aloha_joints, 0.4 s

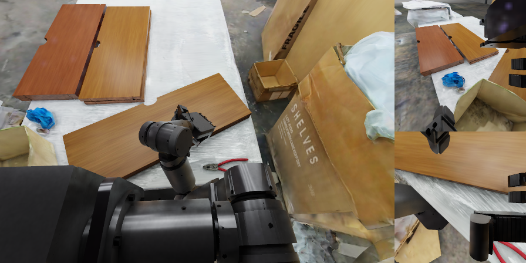R joints -99 118 -158 137 78 122 31, 310 -275 144, -16 52 -84, -6 84 54, 121, tips -61 -29 152, -100 -166 147, -77 -187 143, -6 -90 62. L joints -57 -10 -154 94 -160 -108 -72, 295 463 316, 53 15 -84, 24 -97 -2, 121, tips -61 51 146, -91 185 128, -69 212 123, -11 105 32. Camera 27 -297 758, 44 -4 -90, -4 -100 2
[-0.999, -0.171, -2.693, 1.647, -2.789, -1.882, -1.252, 0.93, -0.061, 0.051, 0.146, -0.091, 0.185, 0.128, -0.069, 0.212, 0.123, -0.011, 0.105, 0.032, -1.729, 2.061, -2.755, 2.396, 1.368, 2.126, 0.542, 0.98, -0.061, -0.029, 0.152, -0.100, -0.166, 0.147, -0.077, -0.187, 0.143, -0.006, -0.090, 0.062]

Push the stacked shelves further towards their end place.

[-0.999, -0.171, -2.693, 1.647, -2.789, -1.882, -1.252, 0.96, -0.061, 0.051, 0.145, -0.090, 0.185, 0.128, -0.069, 0.212, 0.123, -0.011, 0.105, 0.032, -1.800, 2.143, -2.773, 2.383, 1.237, 2.223, 0.557, 1.00, -0.061, -0.029, 0.152, -0.099, -0.165, 0.147, -0.077, -0.187, 0.143, -0.006, -0.089, 0.062]
